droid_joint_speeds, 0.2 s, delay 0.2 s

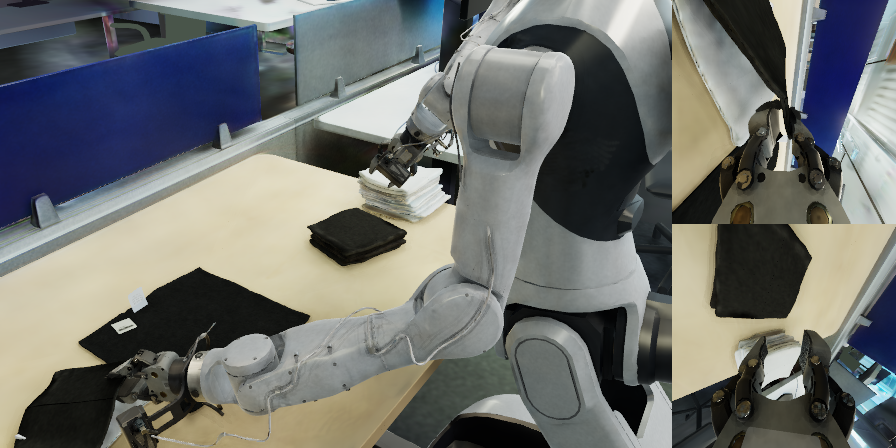R joints 24 -49 -45 -124 -48 6 54, 410 -142 161, 55 11 -83, 81 15 56, 46. L joints 82 -80 -119 -65 -9 -7 -12, 470 565 62, 90 36 -22, 21 9 97, 6. Camera -241 953 740, 51 -71 -48, -82 -58 -1

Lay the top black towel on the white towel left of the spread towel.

[0.00, 0.37, -0.09, -0.06, -0.13, -0.06, 0.01, 0.61, 0.01, 0.09, 0.01, -0.44, 0.01, 1.10, 0.04, 0.65]
